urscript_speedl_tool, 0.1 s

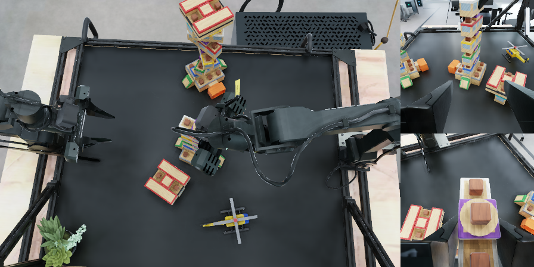R -2 716 217, -64 70 31, 43 -1 90, 31. L -235 758 235, 94 33 -6, -6 -1 -100, 56. Camera 959, 0 96 28, 100 0 0

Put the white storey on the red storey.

speedl(in_tool([-0.019, -0.001, 0.014, -0.02, -0.02, -0.03]), a=5) # right
rq_move(255) # right
speedl(in_tool([0.000, 0.000, 0.000, 0.00, 0.00, 0.00]), a=5) # left
rq_move(72) # left
